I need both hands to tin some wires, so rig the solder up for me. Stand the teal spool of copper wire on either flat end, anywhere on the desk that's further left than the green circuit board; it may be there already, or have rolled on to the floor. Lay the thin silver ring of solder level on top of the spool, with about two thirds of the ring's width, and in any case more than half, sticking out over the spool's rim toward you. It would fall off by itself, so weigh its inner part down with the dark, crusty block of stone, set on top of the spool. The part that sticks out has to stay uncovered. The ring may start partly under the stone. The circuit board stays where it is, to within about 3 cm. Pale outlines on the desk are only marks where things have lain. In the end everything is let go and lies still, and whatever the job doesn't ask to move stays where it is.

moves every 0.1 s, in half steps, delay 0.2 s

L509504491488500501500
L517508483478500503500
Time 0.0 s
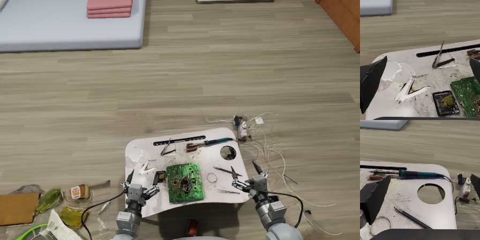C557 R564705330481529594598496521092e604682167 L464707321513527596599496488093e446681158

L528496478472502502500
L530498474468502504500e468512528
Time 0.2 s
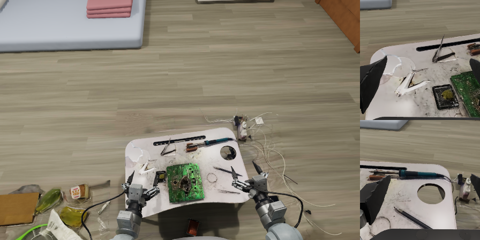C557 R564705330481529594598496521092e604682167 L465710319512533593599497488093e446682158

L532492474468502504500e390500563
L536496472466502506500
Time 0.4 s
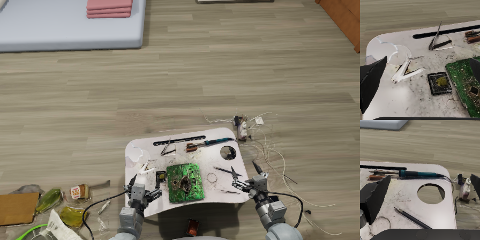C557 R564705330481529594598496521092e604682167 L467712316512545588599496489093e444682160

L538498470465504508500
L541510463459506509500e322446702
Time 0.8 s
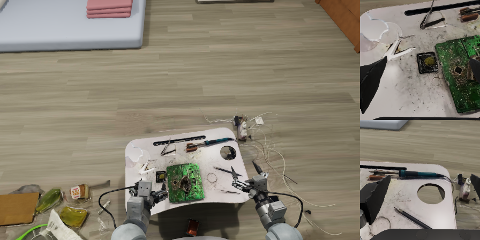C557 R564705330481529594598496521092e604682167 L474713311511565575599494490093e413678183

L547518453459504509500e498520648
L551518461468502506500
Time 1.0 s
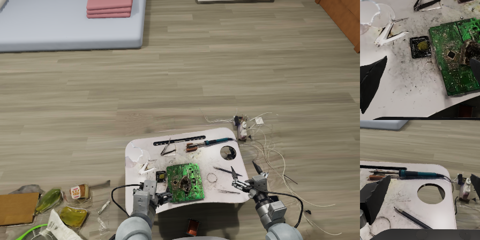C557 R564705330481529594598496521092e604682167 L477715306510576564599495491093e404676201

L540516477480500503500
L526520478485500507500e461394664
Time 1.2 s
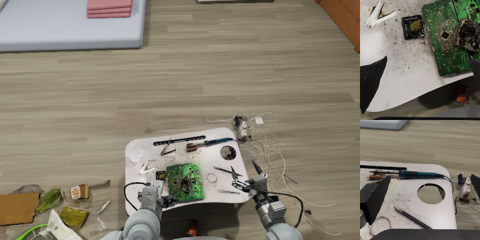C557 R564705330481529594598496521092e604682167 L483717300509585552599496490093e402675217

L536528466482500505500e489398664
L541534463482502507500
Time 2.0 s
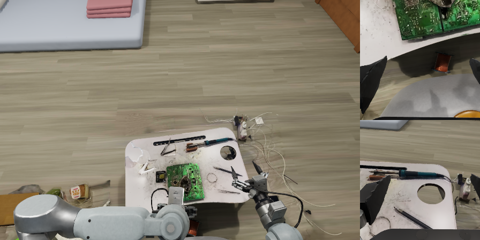C557 R564705330481529594598496521092e604682167 L499728286505595530600497492093e406653265

L538536470488498503500e553492554
L546540469488500503500
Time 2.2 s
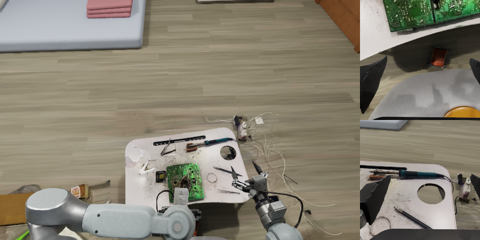C557 R564705330481529594598496521092e604682167 L503730284505597526600497493093e411654270

L528528478490500501500
L521538479492498501500e534496528
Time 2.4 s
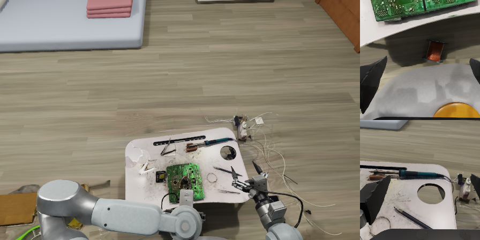C557 R564705330481529594598496521092e604682167 L507734280504598522600497494093e416653275

L528554478492498501500e544496533
L530558478492498503500
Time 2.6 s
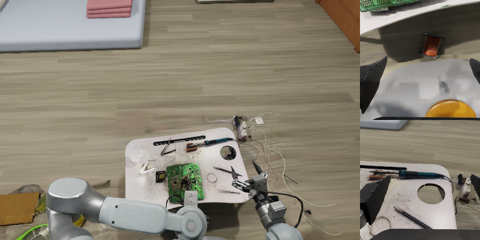C557 R564705330481529594598496521092e604682167 L510737278504598518600497494093e420655278

L519562485494498502500
L515570485494498500500e531512512
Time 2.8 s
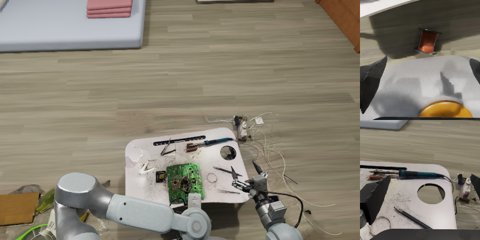C557 R564705330481529594598496521092e604682167 L513743275503599515600497495093e424655280

L507560488e529498518
L502558500
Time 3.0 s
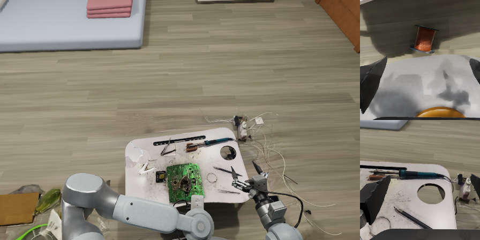C557 R564705330481529594598496521092e604682167 L516749273504599513600497495093e428657281

L500568502502498502500
L498562498
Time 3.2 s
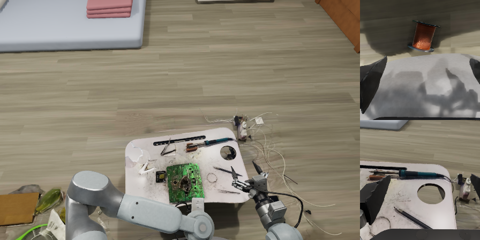C557 R564705330481529594598496521092e604682167 L517755273504599512600497496093e430658283

L498558496
L500556502502500500500e518512501
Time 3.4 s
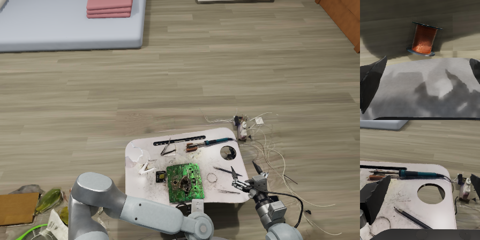C557 R564705330481529594598496521092e604682167 L516761273503599512600498496093e431660282

L496552500e518510501
L498540502
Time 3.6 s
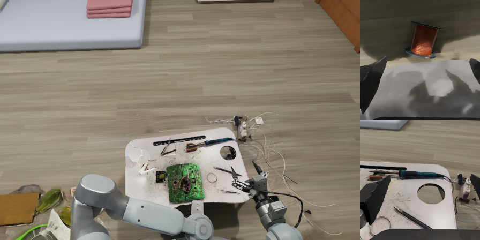C557 R564705330481529594598496521092e604682167 L517767273503599513600497497093e433662281

L500532502502498500500
L500528498
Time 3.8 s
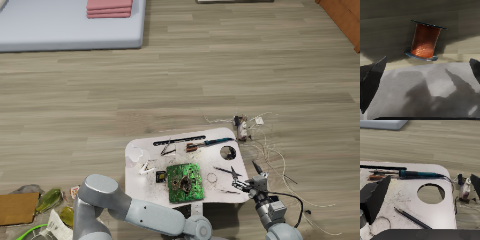C557 R564705330481529594598496521092e604682167 L516771273503599513600498496093e434663282

L500522498
L500518500
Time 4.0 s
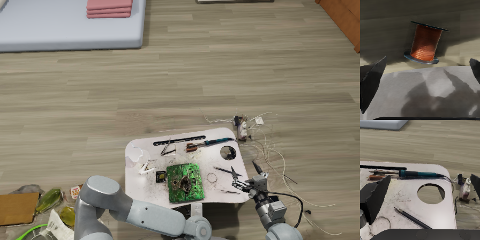C557 R564705330481529594598496521092e604682167 L516774273503599514600498497093e435664281

L502518500
L502518498
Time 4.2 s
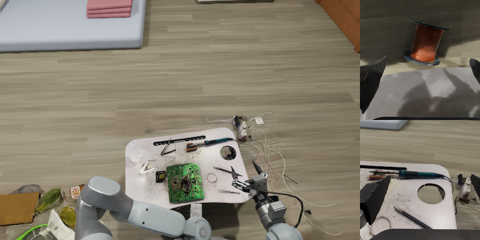C557 R564705330481529594598496521092e604682167 L516776273503599514600498497093e435665281

L500516498
L500514498502500500500
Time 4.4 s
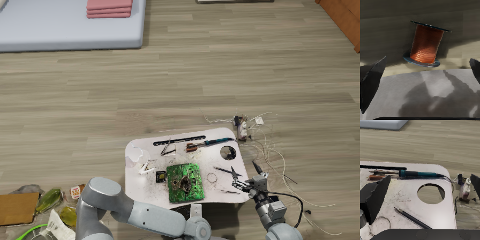C557 R564705330481529594598496521092e604682167 L516778273503599514600498498093e436666280

L500508500
L502504498
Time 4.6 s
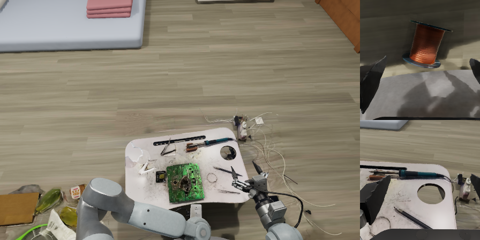C557 R564705330481529594598496521092e604682167 L516779273503599514600498498093e436666280

hold
hold
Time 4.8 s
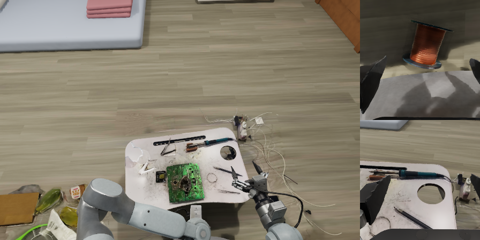C557 R564705330481529594598496521092e604682167 L516780272502599514600498497093e436667280

L504526500500506500500
L504550502500510500500
L498562506500514502500
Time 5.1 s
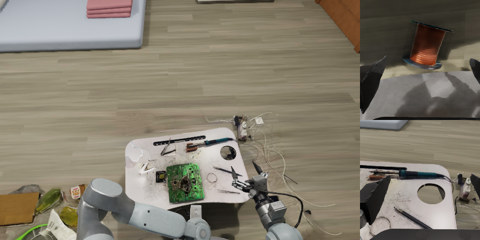C557 R564705330481529594598496521092e604682167 L517781273503599515600498497093e436667280

L497562512500518502500e509524485
L501558516498522502500e509522487
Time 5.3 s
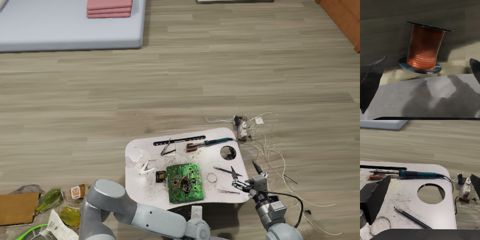C557 R564705330481529594598496521092e604682167 L517786273504599514600497492093e438669279

L501556516496522502500
L501548516500514500500
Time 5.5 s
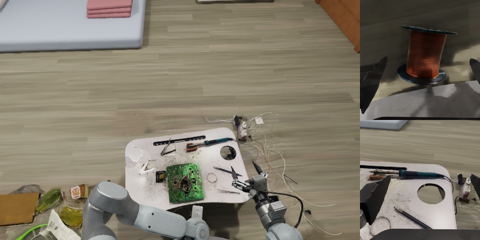C557 R564705330481529594598496521092e604682167 L517792274504599513599498484093e439671278

L495544510502506502500
L496526500500502502460
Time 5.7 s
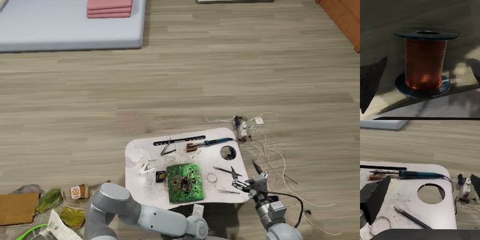C557 R564705330481529594598496521092e604682167 L518797276506599512597497478093e441672278

L500508500500502500460e497510488
L500500500500500500460e493508489
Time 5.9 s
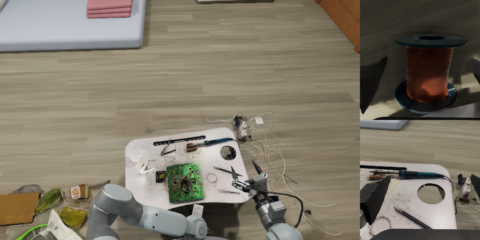C557 R564705330481529594598496521092e604682167 L518801276505599512597498476089e442673277

L496502498498498500460
L498500500500500500460
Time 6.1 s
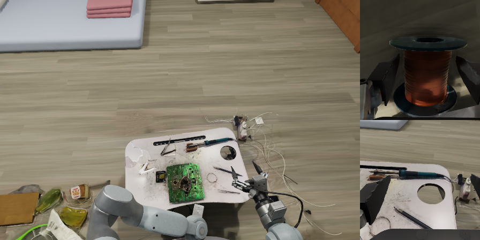C557 R564705330481529594598496521092e604682167 L518801276506599512597498475060e442674276

L496500500500500500460
L498500500500500500460
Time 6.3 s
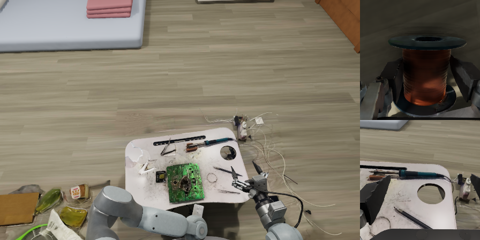C557 R564705330481529594598496521092e604682167 L518801276506599512597498476051e442674276

L496502500500500500460
L494484498502492500490
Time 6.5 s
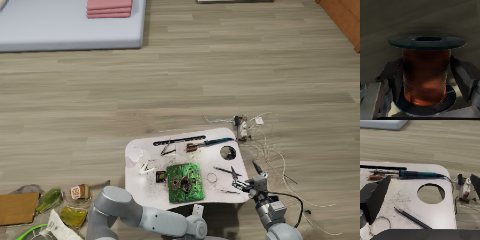C557 R564705330481529594598496521092e604682167 L518801276506599512597497476051e442674276

L494466494506484500490
L499448488506478498490
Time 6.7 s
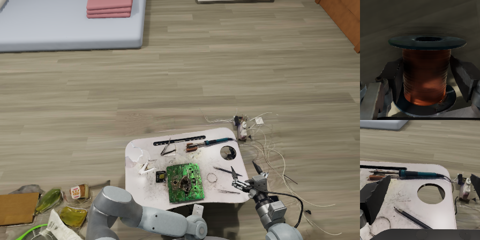C557 R564705330481529594598496521092e604682167 L518801276505599513597498477051e441674276

L505440484506478496490e467506478
L503442490504480496490e469504480
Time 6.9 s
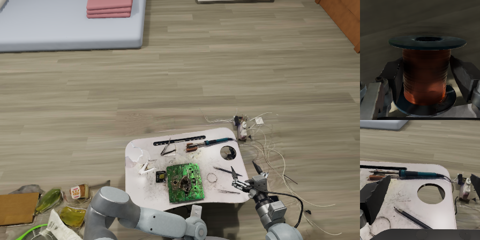C557 R564705330481529594598496521092e604682167 L516797276503599516599499484051e439674275

L507444490504484496490
L506464496502492498490
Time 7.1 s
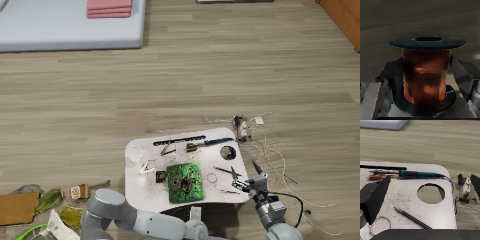C557 R564705330481529594598496521092e604682167 L515792275503598518600499491051e437675273

L508484499
L502496504
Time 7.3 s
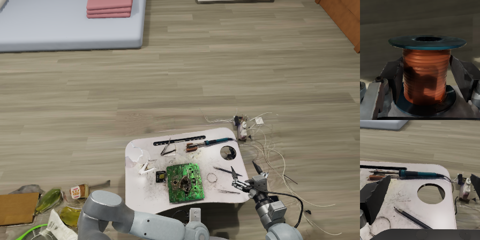C557 R564705330481529594598496521092e604682167 L516787274502598519600498496051e435675272

L502496504
L502496504
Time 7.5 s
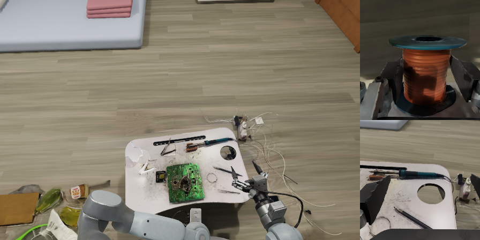C557 R564705330481529594598496521092e604682167 L516787274502598519600498497051e435674272

L500496504
L502496504
L502496504
L502496504
L502496504
L502496504
L502496504
L500498500
hold
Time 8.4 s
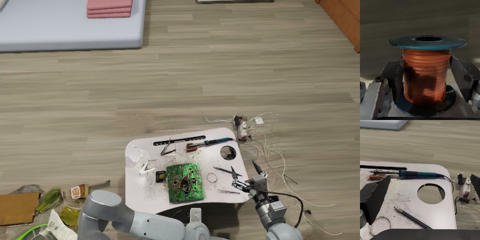C557 R564705330481529594598496521092e604682167 L516786274502598520600498497051e435674272

hold
hold
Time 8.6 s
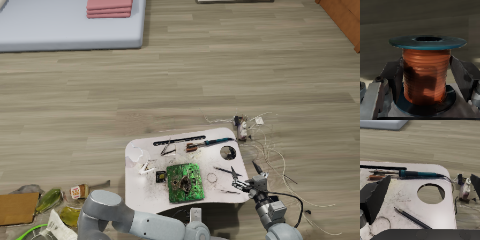C557 R564705330481529594598496521092e604682167 L516786274503598520600498497051e435674273

hold
L500468500
L500434500
L506400504
L506386502
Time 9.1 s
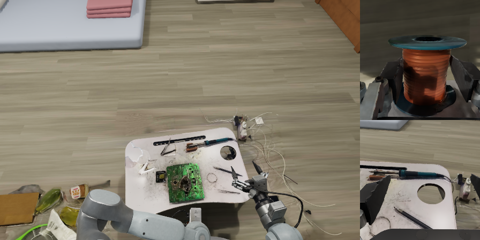C557 R564705330481529594598496521092e604682167 L515782274502598519600499497051e434673273

L500380502500504496490
L496380502502506496490
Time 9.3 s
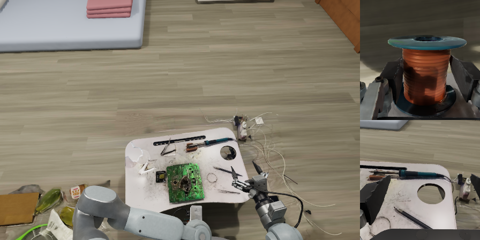C557 R564705330481529594598496521092e604682167 L515772275501598519600499497051e431669275

L490382505502506498490
L492382503502506498490
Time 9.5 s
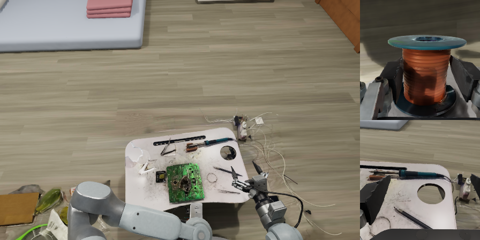C557 R564705330481529594598496521092e604682167 L515763275502598519600498496051e429665277

L475388514512508497490e468416526
L463392518520512495490e455402519
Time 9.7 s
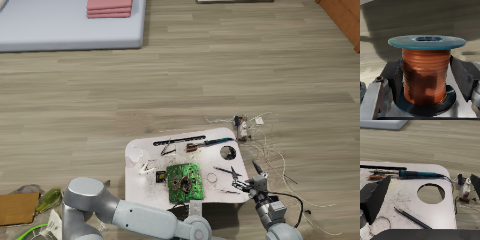C557 R564705330481529594598496521092e604682167 L513749275502598520600499494051e426658279

L447422518524512496490
L447448520526510494490
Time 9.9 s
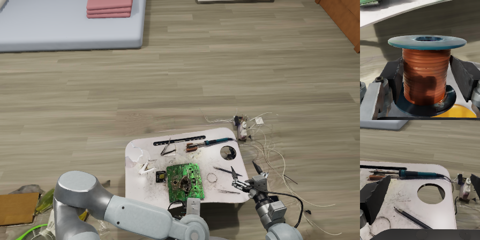C557 R564705330481529594598496521092e604682167 L511740277504597523600498492051e423653281

L451470513520506497490e449444479
L449476515524508496490e448446470
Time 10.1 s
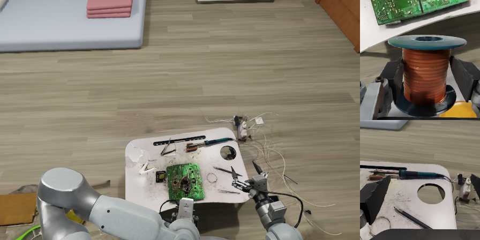C557 R564705330481529594598496521092e604682167 L504730280507594535599497487051e416643280

L442480526530510494490
L449492511518504497490
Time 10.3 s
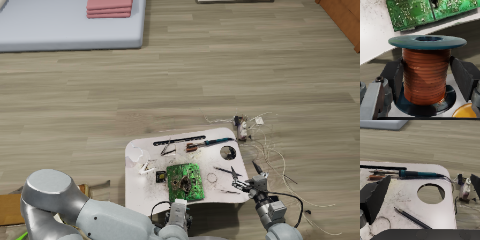C557 R564705330481529594598496521092e604682167 L500728281508592539599497486051e412639278

L453492511520504495490
L446486524531508492490
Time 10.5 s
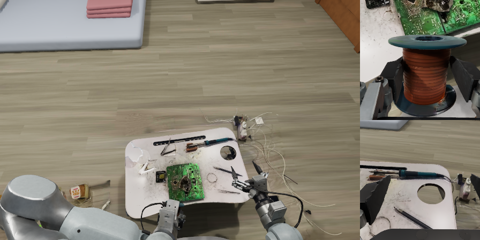C557 R564705330481529594598496521092e604682167 L493725285512585551598497482051e403634271

L451496511518504497490
L459500509520502495490
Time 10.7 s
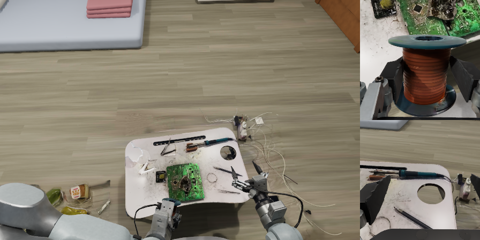C557 R564705330481529594598496521092e604682167 L490723288516579559598496478051e398632264

L458492525533506490490
L439508520532502494490
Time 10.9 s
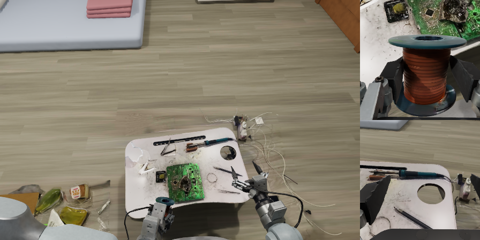C557 R564705330481529594598496521092e604682167 L485723289518574564597496477051e392629256

L443512520534500494490
L452514521535502490490e484518445
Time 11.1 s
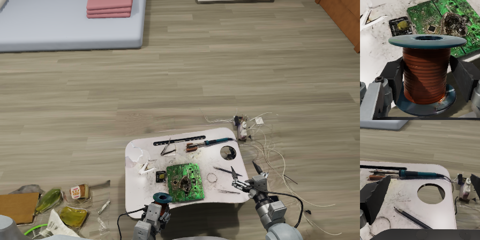C557 R564705330481529594598496521092e604682167 L481721292522565573596496474051e388628248

L451520519535502492490e489524455
L450516521537500492490
